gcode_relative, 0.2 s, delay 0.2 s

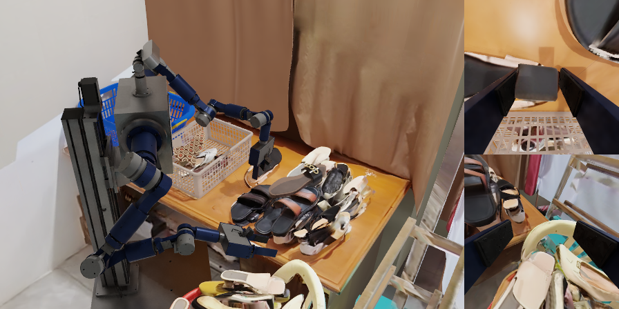R 395 -405 163, 94 -1 -35, 9 -96 27, 86. L 466 148 60, -10 -1 -99, -63 -77 7, 50. Camera 113 -1492 1312, 12 82 -56, 99 -14 0

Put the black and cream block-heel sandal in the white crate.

T2 G91 G1 X0.7 Y0.1 Z10.4 A0.0 B0.0 C0.0 S8.6
